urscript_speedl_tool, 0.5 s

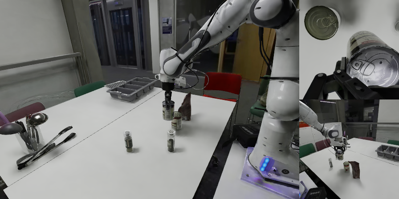R 91 444 882, 0 100 -2, -17 -2 -99, 75. Camera 654, -2 40 91, 100 5 0

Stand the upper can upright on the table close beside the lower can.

speedl(in_tool([-0.005, 0.007, 0.129, 0.00, 0.00, 0.00]), a=5)
rq_move(153)
